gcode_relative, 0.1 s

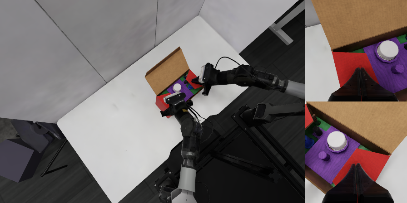R 341 -115 245, 51 39 -76, 60 -80 0, 0. L 336 37 242, 62 -19 -76, -30 -96 0, 0. Camera 280 197 948, 15 -13 -98, -62 -78 1

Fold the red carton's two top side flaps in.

T1 G91 G1 X-3.1 Y1.3 Z6.7 A1.0 B-0.9 C0.5 S0.0
T2 G91 G1 X3.0 Y0.4 Z8.2 A-0.6 B0.2 C-1.7 S0.0
